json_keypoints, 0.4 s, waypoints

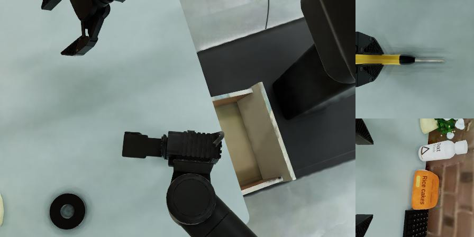R 483 -233 108, 82 10 -56, 13 -99 2, 108. L 268 108 27, 0 0 -100, -37 -93 1, 16. Camera 305 150 905, -5 -15 -99, -96 29 0
{"right": {"points": [384.4, -245.5, 175.6, 474.1, -170.0, 106.6, 491.3, -296.8, 108.9]}, "left": {"points": [268.2, 108.5, 147.1, 261.2, 91.4, 27.2, 274.5, 124.4, 27.0]}}

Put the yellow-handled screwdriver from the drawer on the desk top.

{"left": {"points": [267.1, 107.8, 134.6, 263.2, 97.7, 14.7, 270.7, 116.3, 14.6]}}
